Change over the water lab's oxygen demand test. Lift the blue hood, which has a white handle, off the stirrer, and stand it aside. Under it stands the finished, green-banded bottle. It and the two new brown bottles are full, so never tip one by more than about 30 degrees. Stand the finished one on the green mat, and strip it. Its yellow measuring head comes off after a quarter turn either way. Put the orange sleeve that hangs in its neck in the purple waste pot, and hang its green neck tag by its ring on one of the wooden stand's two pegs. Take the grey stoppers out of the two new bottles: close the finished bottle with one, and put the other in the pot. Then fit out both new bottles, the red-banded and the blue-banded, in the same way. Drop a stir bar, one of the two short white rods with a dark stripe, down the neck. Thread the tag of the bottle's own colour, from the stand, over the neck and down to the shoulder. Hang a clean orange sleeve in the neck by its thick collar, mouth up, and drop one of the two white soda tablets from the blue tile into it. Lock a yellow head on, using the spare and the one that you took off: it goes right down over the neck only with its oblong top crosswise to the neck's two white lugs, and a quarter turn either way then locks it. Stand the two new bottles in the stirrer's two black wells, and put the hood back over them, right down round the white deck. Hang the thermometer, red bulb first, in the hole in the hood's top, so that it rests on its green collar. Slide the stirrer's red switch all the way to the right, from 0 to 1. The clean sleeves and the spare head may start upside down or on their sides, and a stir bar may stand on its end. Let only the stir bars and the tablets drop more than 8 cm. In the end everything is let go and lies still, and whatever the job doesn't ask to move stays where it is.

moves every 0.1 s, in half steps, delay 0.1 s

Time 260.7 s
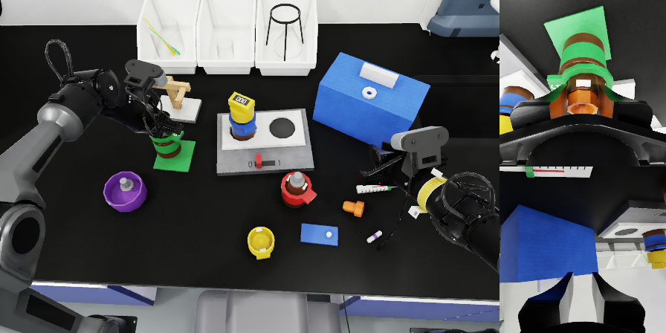C561 R556639339475549583403492476022 L447650359518593533408504538034

L480474454514470503490
L487456467514468503490
L505448512518468502490
L517450553520472502490
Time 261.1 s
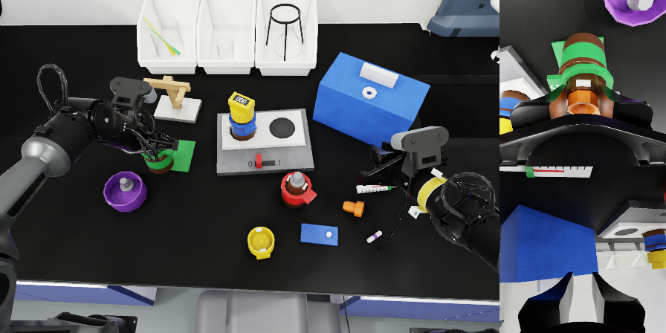C561 R556639339475549583403492476022 L445646350510591540403501523034

L520462568518478502490
L514502569516480503490
L505536560514484503490
L500536546514488503490
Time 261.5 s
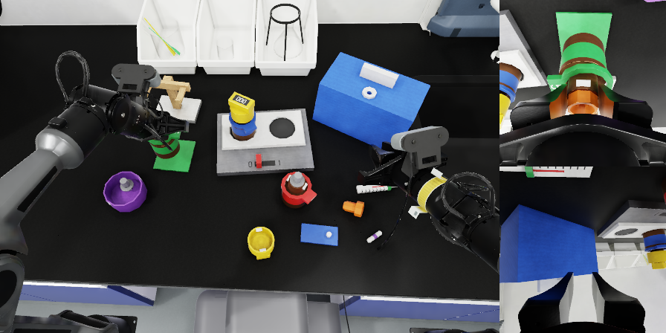C561 R556639339475549583403492476022 L448643357505588547401500510034

L497538536512494503490
L499534528512498503490
L498526526512500503490
L500522522510502503490
